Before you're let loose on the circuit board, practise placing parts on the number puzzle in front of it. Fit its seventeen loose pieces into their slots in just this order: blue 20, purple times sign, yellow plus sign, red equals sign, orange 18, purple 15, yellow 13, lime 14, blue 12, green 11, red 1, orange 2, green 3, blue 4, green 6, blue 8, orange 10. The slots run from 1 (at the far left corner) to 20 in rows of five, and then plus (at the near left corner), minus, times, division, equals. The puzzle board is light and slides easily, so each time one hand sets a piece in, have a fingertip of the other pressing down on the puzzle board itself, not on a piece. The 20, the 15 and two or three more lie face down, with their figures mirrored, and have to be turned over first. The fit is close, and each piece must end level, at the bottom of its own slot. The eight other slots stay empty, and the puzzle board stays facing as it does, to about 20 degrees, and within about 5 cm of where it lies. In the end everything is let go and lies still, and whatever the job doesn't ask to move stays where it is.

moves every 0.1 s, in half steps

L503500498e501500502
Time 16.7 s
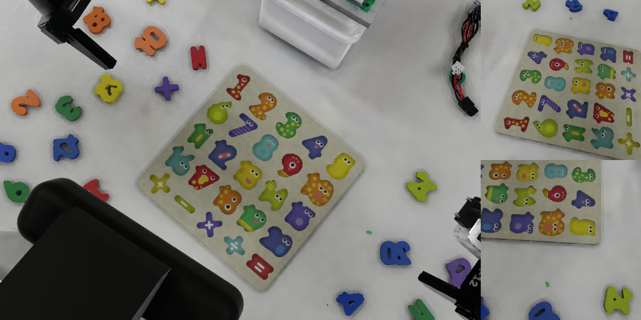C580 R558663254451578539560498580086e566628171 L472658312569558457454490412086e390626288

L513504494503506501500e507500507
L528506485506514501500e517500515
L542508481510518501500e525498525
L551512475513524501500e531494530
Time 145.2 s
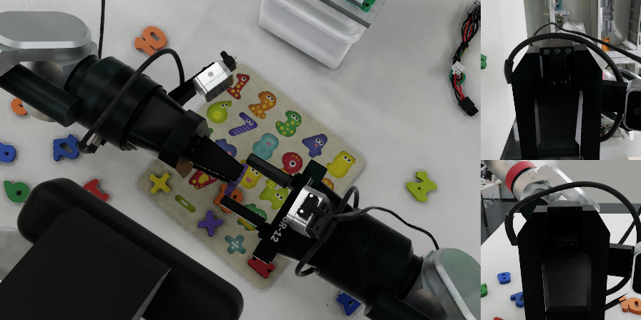C580 R500670272415500553553500585046e567632188 L500670272585500448499400497037e398631287

hold
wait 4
R502500499 L499500503
R503500498 L498500504
R505500497 L497500502
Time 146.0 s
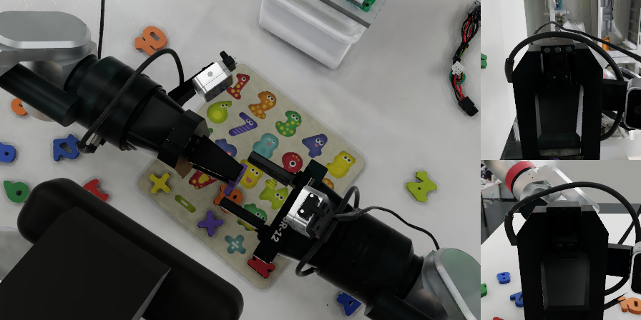C580 R500670272415500553553500585048e567632188 L500670272585501448499400497037e398631287

R505500497 L496500505
R507500496 L496498505
R505500497 L496500505
R505500497498500501460 L495500503
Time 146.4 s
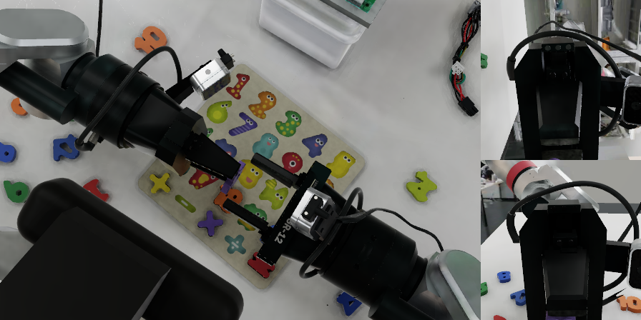C580 R501669271415500553553499585041e567631188 L500670273585501448499400497037e397631288

R505500497498500501460 L495500503
R507502496500500500466 L495500503
R506502494500500500486 L496500505
R507502496 L494500506
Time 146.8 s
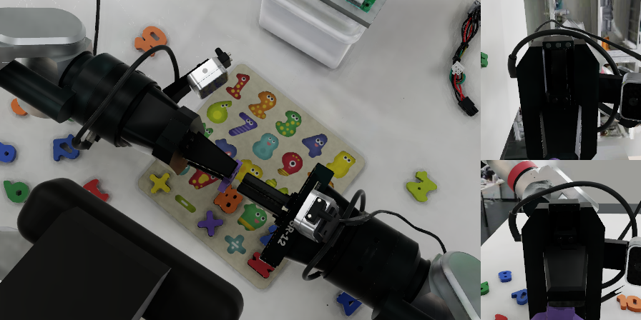C580 R502669271415500552552499585000e567631187 L499670273585500448499400497037e397631288

R505500497 L494500506
L497500502
hold
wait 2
R506510501499498498500e500500507
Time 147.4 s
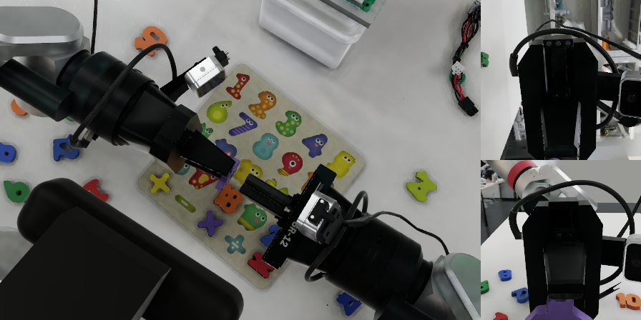C580 R503670271415501552552500585000e568631188 L498670274585501448499400497037e397630288

R521532511497494488500e502500522
R542562526493490474500e503498543
R564580538489488464500e503496562
R587588545485488457500e502490572
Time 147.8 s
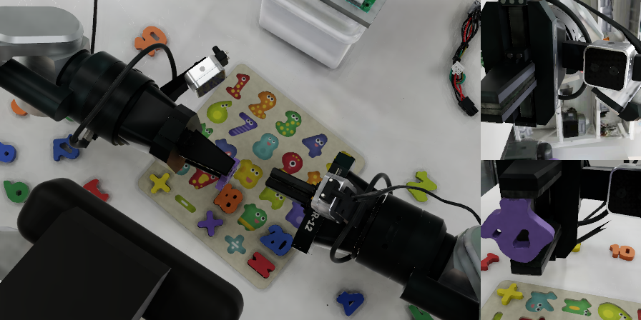C580 R513683275413521545545496589000e568630196 L498670274585501448499400497037e397630288

R601586545480490456500e503486576
R609574542478494457500e500482575
R602558535477498460500e499480567
R584540525481500470500e499482550
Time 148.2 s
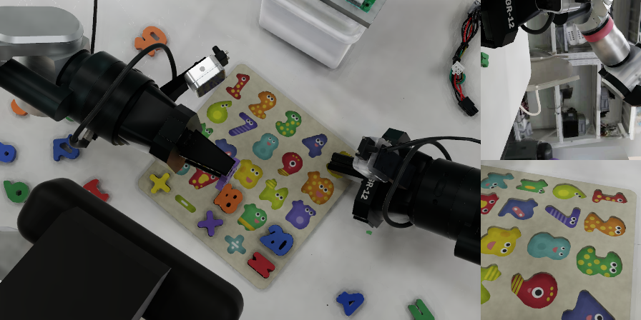C580 R534698282422552536541499591000e568627209 L498670274585501448499400497037e397630288

R552520515488500481500e498488534
R520508506495500492500e498496515
R503502501
hold
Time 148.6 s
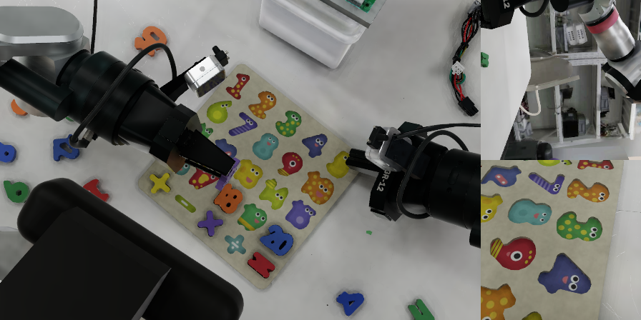C580 R538699283426558534541500591000e568625213 L498670274585501448499400497037e397630288

hold
hold
L500488500
L502476499
L511448495511510495490
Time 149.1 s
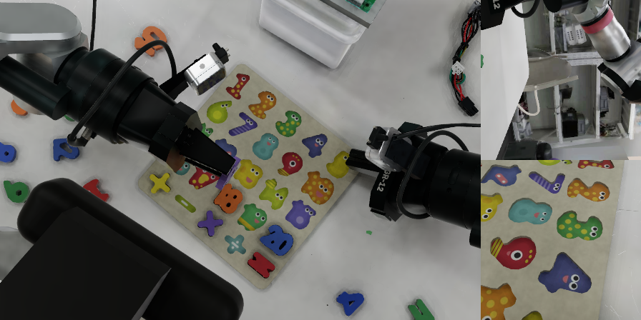C580 R538700283426558534541500591000e568625213 L499666274585500447498400496037e396628289

L521424489521518489490
L528414487528522485490
L526416489529522486490
L527414490529522486490
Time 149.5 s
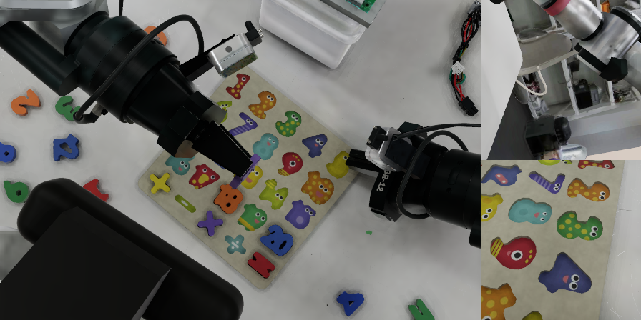C580 R538700283426558534541500591000e568625213 L504648271576503436487403480037e398622298

L527414490529522486490
L529416489529522486490
L529416489531522485490
L517450494520512490490
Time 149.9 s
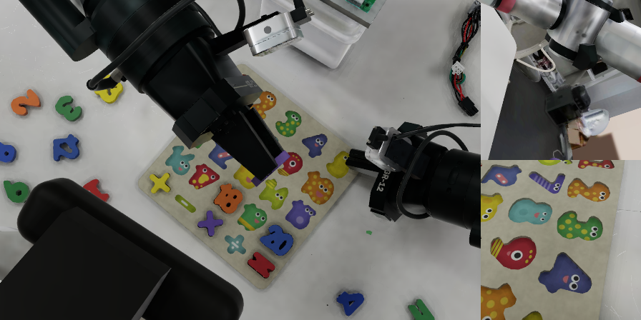C580 R538700283426558534541500591000e568625213 L509631269567509426474410466037e404614307

L504484500508504497490
L500504500
L499504498
L499506498
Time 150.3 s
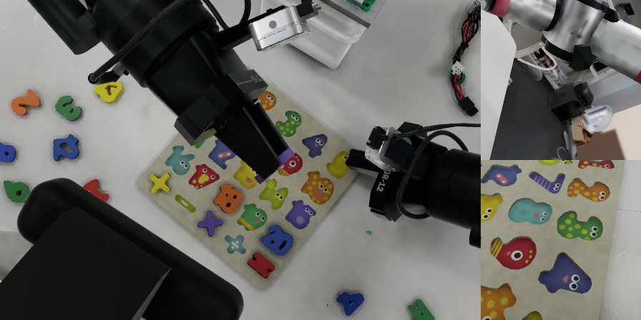C580 R538700283426558534541500591000e568625213 L509630269567510426474410465037e404613308

L499506498
hold
hold
L501504497503502498490e502502499
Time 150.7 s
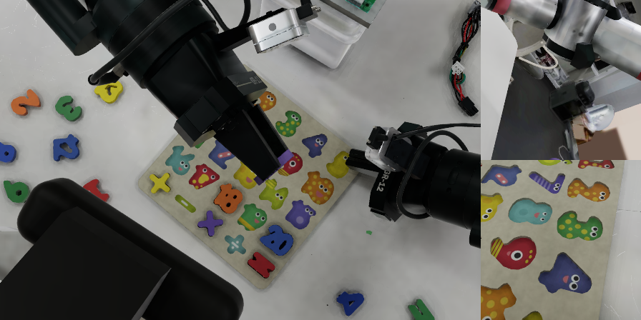C580 R538700283426558534541500591000e568625213 L509631269566510426474411464037e405613308

L503514489510506494490e509504499
L503526479520510490490e517508501
L505538471528516485490e525510503
L506548461537522479490e535512504
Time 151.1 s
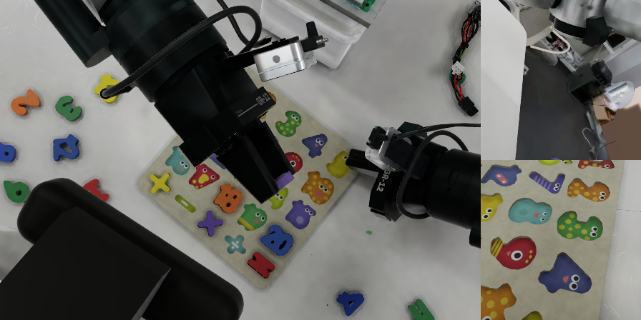C580 R538700283426558534541500591000e568625213 L510637264561518423462421452037e409615308

L506560454543530475490e544514503
L506570449550536471490e553514502
L506578449554542466490e559512503
L501584450559550463490e564510500
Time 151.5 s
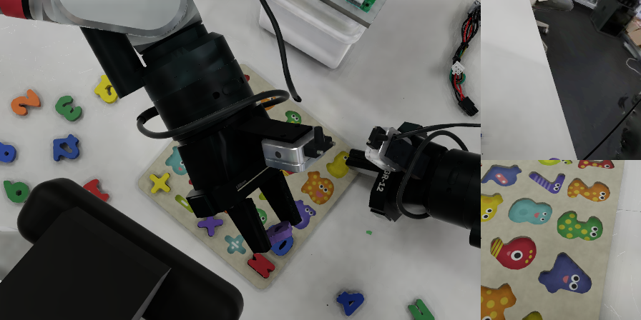C580 R538700283426558534541500591000e568625213 L510653254544537418432455443037e419617308

L499590453563556461490e568508500
L499592461563562458490e572506498
L496596472563570458490e576502493
L498594482563574458490e577498492
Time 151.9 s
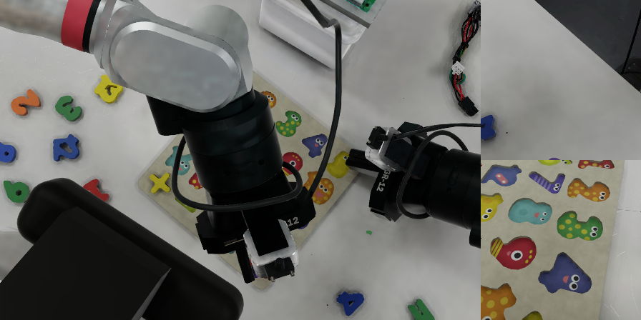C580 R538700283426558534541500591000e568625213 L509673247522564427404503474037e434618307

L501590497563578458490e575494488
L504584510563582461490e574492487
L510574520560584464490e572488483
L516564530559584466490e568486481
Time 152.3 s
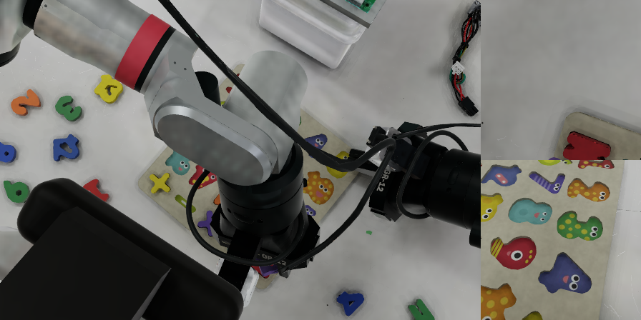C580 R538700283426558534541500591000e568625213 L510691250507588454413529541037e449617304

L523552540556582469490e563484480
L528540544553578476490e558484480
L532528544549570481490e553484479
L533520541544562484490e544486480
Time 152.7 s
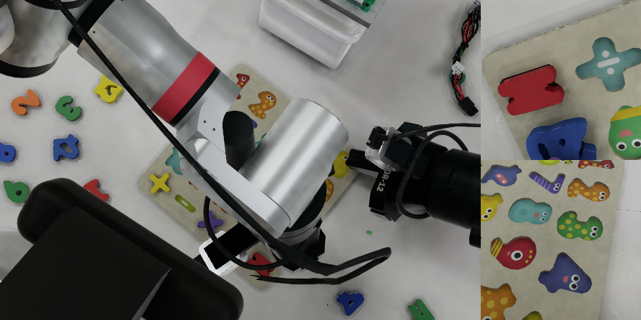C580 R538700283426558534541500591000e568625213 L516699260507599486454516587037e460614300

L532512536539556487490e536486482
L528504530531544490490e529488486
L523500521522532493490e521490489
L513500513512518497490e512496493
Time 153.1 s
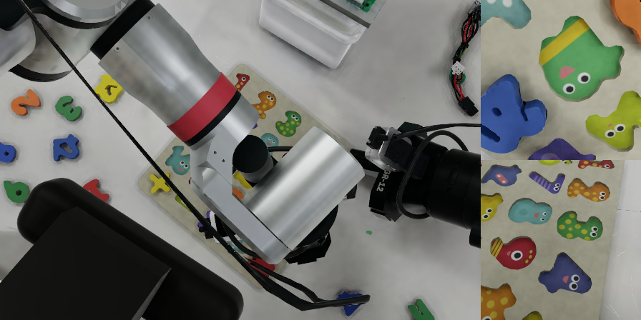C580 R538700283426558534541500591000e568625213 L521700265512599503482499598037e465612298

L507500503506506499490e507498496
hold
hold
hold
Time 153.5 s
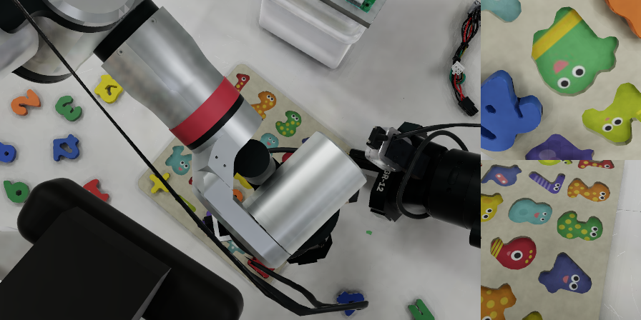C580 R538700283426558534541500591000e568625213 L521700265512599505483497599037e466611297

hold
R500502500
R500506500
R503506501
R503504501
R503504501
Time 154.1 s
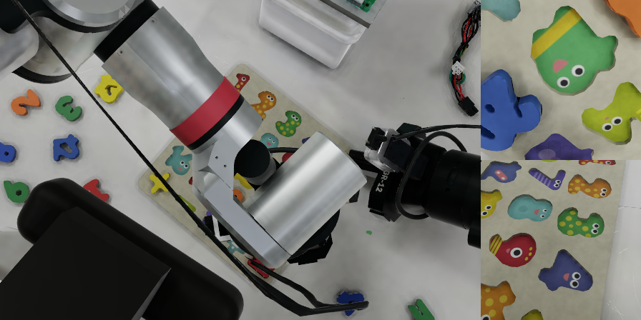C580 R538701283426558534541500591000e568626213 L521700265512599505483497599037e466611297

hold
R501502502
R501504502
hold
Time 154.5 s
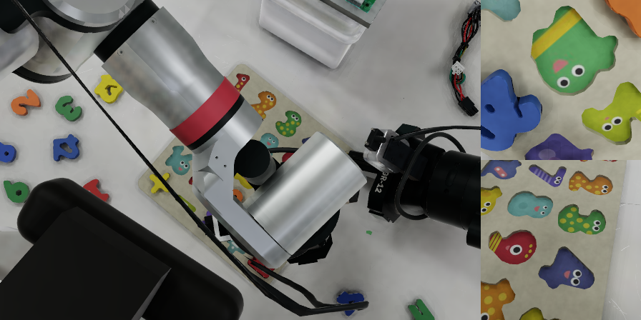C580 R538702283426558533541500591000e567626214 L521700265512599505483497599037e466611297

R501504502
R501504502
hold
R503502501
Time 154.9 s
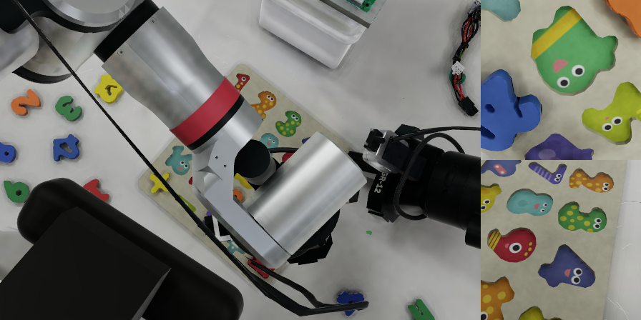C580 R538702283426558533541500591000e566627215 L521700265512599505483497599037e466611297

R504504500
R504506500
R504506500
R504504500
